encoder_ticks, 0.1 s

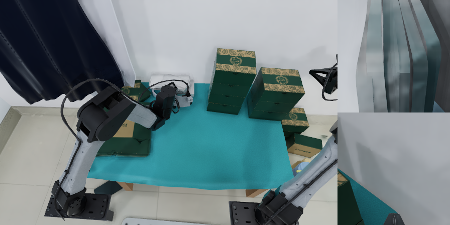R joints -42 132 114 -50 -71 -66, 473 -524 186, 72 62 -30, 65 -76 -2, 0. L joints -39 136 71 47 -30 81, 503 9 51, 96 -14 -26, -26 3 -97, 28. Camera -84 -34 738, 54 6 -84, 6 -100 -4
1568,3546,3341,1476,1236,1295,0,1607,3592,2859,2583,1709,2964,28

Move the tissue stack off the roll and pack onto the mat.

1568,3546,3341,1476,1236,1295,0,1607,3595,2856,2585,1711,2978,23
